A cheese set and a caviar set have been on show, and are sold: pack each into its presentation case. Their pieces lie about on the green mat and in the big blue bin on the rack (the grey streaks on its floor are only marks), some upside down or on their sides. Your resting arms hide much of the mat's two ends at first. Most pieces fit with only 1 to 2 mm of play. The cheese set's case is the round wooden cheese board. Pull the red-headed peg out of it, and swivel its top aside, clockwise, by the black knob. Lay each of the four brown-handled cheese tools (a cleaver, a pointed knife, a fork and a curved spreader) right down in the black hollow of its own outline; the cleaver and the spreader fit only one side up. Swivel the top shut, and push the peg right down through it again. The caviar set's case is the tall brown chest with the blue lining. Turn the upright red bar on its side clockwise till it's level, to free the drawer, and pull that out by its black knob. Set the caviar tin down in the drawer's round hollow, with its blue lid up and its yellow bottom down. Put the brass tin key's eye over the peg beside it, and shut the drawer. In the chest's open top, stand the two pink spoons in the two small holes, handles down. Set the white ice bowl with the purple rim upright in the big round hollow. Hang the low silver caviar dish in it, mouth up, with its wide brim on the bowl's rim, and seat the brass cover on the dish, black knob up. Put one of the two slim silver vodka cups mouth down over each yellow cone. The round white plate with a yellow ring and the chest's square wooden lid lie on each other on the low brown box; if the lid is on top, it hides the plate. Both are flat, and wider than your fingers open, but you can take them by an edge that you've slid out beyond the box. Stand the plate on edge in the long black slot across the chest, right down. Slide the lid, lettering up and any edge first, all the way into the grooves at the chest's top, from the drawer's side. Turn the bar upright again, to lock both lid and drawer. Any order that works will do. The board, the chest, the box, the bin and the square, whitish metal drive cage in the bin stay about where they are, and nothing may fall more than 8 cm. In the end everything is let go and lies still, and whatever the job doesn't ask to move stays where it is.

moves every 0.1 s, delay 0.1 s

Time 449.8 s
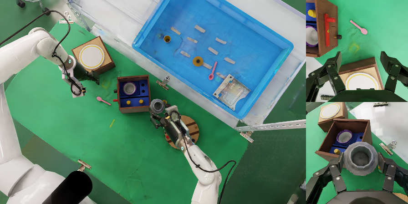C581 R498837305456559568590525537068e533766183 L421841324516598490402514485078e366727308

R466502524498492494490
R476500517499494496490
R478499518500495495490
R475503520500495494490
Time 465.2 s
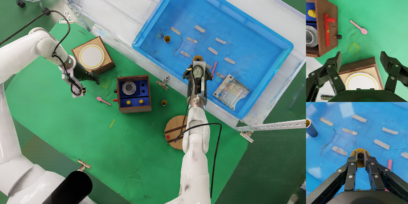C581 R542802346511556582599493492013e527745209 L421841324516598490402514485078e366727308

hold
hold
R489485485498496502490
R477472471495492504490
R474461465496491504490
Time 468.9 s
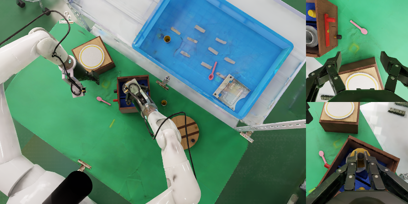C581 R467840328461571559584502554014e522763216 L421841324516598490402514485078e366727308

R496514501
R498514500
R497511500
R497509501
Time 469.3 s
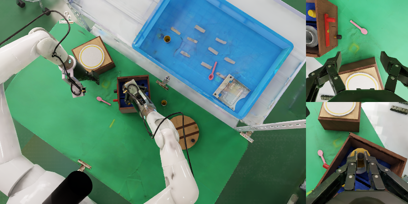C581 R466845328461571559584502554014e520766216 L421841324516598490402514485078e366727308

R498508501
R498508500
R498508500
R498507500
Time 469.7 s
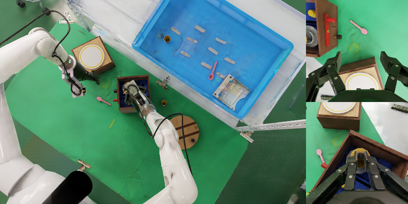C581 R465848328461571559584502554014e520768216 L421841324516598490402514485078e366727308

R498503501
R498501501
hold
hold
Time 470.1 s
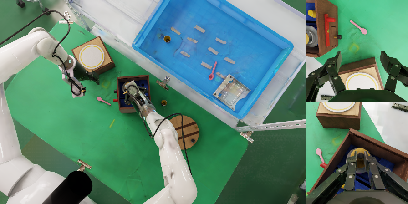C581 R465850328461571559584502554014e520769216 L421841324516598490402514485078e366727308

hold
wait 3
R500503499
R500506499
R500507499
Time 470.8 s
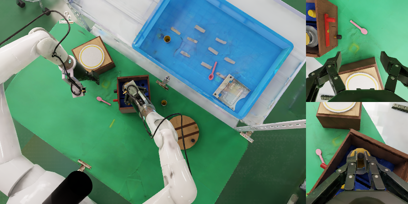C581 R465850328461570559584502554014e519770216 L421841324516598490402514485078e366727308

R500505500
R499504500
R500504500
R500505500
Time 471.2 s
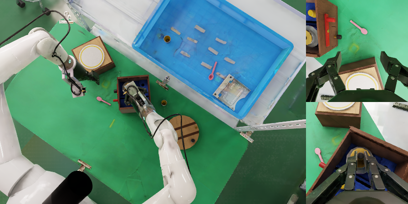C581 R465852328461570559584501554014e519771216 L421841324516598490402514485078e366727308

R500504500
R499502500
hold
hold
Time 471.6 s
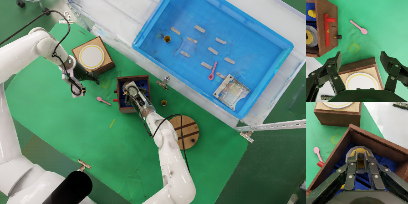C581 R465854328461571559584501554014e519772216 L421841324516598490402514485078e366727308

hold
hold
R500500500501500500515
R500500500501500500515
R501501499500500500512
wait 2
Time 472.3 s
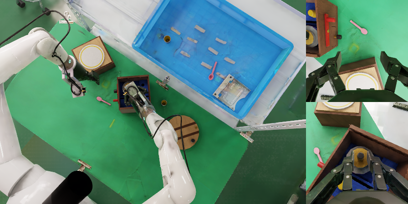C581 R465854328461570560584501554027e519772216 L421841324516598490402514485078e366727308

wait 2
R500494500
R500488500
R501476501
R501467500
